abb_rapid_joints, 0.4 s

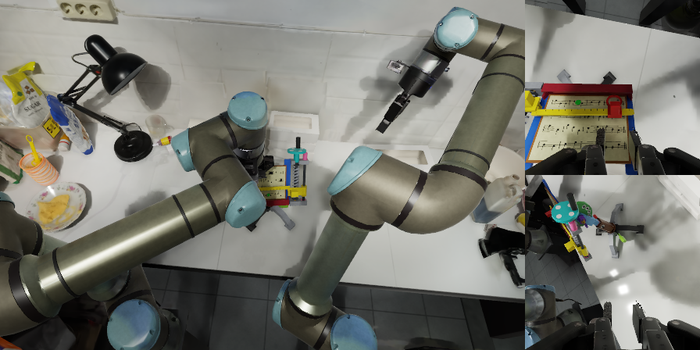R joints 61 -62 43 -39 -81 94, 535 -360 399, -38 39 -84, 71 -46 -54, 24. L joints 35 -102 102 -95 -80 -62, 388 18 331, 18 4 -98, -14 99 1, 27. Camera -96 -38 1053, 56 2 -83, 6 -100 2
T_ROB_R: MoveAbsJ [61.2,-62.3,43.5,-39.3,-80.9,94.0], vmax, fine, tool0;
T_ROB_R: g_MoveTo 24.0;
T_ROB_L: MoveAbsJ [34.6,-101.9,102.3,-95.3,-80.4,-62.0], vmax, fine, tool0;
T_ROB_L: g_MoveTo 27.4;

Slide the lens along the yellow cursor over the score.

T_ROB_R: g_MoveTo 23.5;
T_ROB_L: MoveAbsJ [33.4,-102.9,105.4,-97.6,-79.8,-63.2], vmax, fine, tool0;
T_ROB_L: g_MoveTo 27.2;
